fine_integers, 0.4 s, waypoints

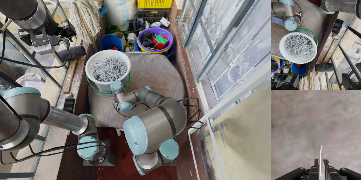R 332 73 34, 0 0 -100, -94 33 0, 13. L 275 237 718, 47 16 -87, -34 94 0, 87. Camera -135 -47 1064, 52 1 -86, 1 -100 -1
33178,7335,3426,18166,-25562,26,1277,27550,23658,71819,-4512,25890,1127,8722

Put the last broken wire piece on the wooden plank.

33087,7372,1307,18161,-25536,24,1324,27552,23655,71821,-4510,25891,1127,8730
